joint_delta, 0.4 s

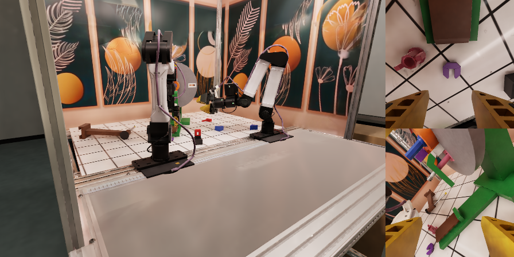R joints 42 80 12 62 1 42, 277 -71 147, 77 63 -12, 42 -63 -65, 69. L joints -35 88 60 -60 0 2, 212 158 79, 1 -1 -100, -61 -79 0, 49. Camera -667 608 328, 80 -54 -26, -55 -83 0

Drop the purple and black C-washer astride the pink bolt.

R500500500500500500501 L500497497493501501499
